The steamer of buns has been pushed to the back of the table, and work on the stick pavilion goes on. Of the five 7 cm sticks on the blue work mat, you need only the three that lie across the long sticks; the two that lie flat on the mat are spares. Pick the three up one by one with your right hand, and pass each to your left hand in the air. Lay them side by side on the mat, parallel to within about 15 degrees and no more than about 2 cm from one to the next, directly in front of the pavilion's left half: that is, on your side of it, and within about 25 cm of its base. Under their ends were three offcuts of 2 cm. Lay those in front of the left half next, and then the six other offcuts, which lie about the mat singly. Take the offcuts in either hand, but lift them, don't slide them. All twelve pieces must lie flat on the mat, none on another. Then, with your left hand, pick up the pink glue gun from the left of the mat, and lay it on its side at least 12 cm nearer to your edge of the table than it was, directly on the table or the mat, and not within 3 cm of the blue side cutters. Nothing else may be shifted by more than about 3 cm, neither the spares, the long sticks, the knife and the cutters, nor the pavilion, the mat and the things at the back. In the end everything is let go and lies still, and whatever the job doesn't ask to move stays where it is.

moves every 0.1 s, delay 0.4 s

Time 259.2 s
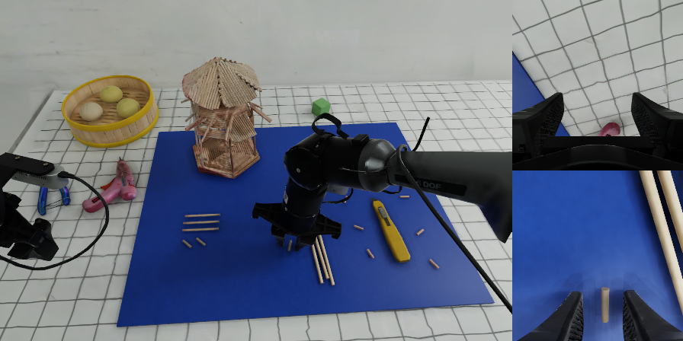C549 R514632322493600501596507473022 L413610310506599511405502530069

R500501500499500500492
hold
hold
hold
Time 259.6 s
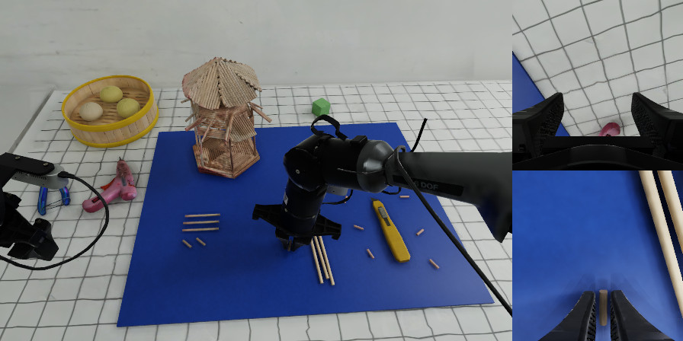C549 R514632322493600500596507474003 L413610310506599511405502530069

R500493499
R500485499
R500477500
R501470500
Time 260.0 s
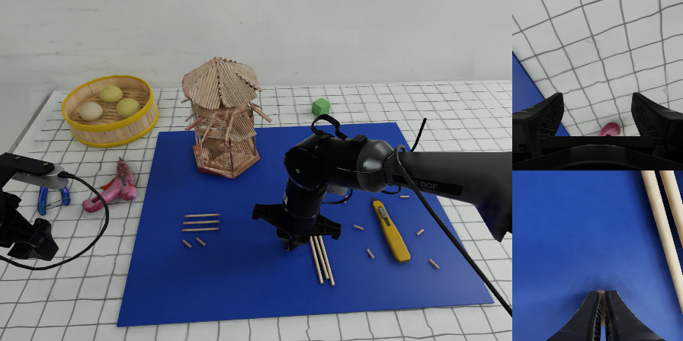C549 R514632322493600500596507474003 L413610310506599511405502530069

R500474500
R500479500
R500485500
R501488500
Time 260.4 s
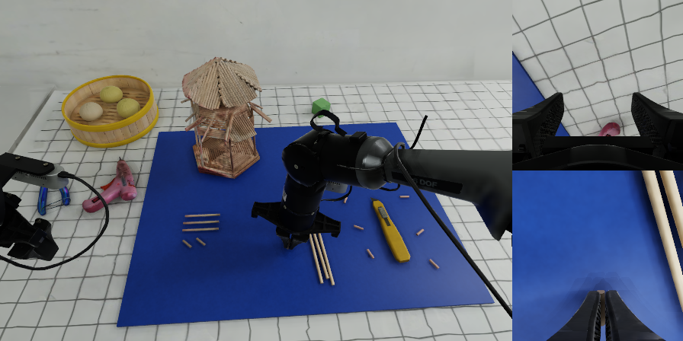C549 R513630322493600499596506474003 L413610310506599511405502530069

R500488500
R500488500
R500490500
R500494500
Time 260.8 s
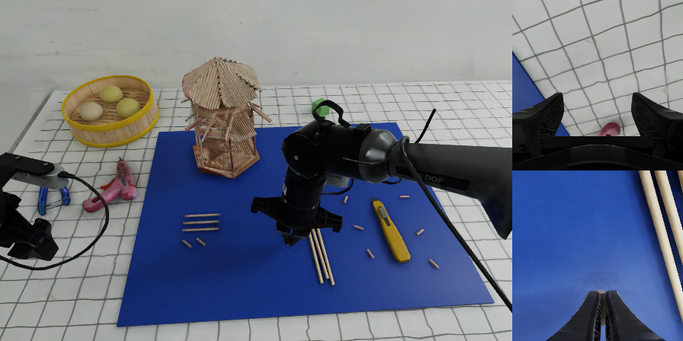C549 R513627322494600498596506474003 L413610310506599511405502530069

R500497500
hold
hold
hold
